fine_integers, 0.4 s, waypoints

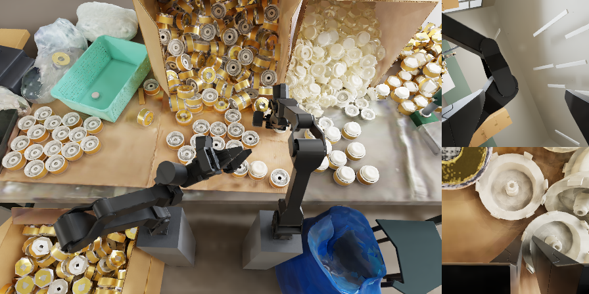R 424 -207 18, 34 -5 -94, -11 -99 1, 6. L 122 -49 346, 24 -85 47, -39 36 85, 78. Camera -196 4 940, 48 1 -88, 4 -100 1
42418,-20675,1842,30585,-1587,5421,637,12193,-4932,34568,10896,-22,4965,7788

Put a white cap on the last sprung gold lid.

42066,-20638,2979,30586,-1588,5414,81,10052,-2984,37152,9079,-2,3343,7754
